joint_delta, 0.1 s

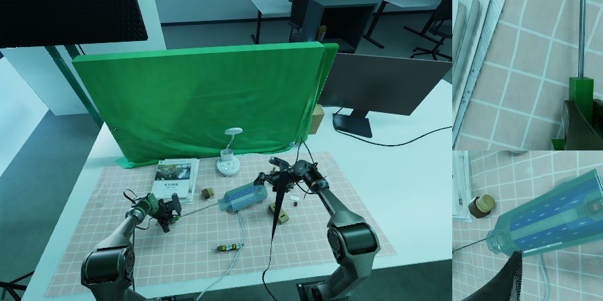R joints 4 100 -79 33 60 -3, 394 -166 165, 25 48 -84, -6 -86 -51, 99. L joints -2 96 -59 -13 52 82, 318 264 62, 9 -20 -98, -95 -30 -3, 14. Camera -42 31 916, 66 -4 -75, -8 -100 -2

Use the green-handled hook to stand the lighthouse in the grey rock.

R500500500500500500501 L545491516491518552486
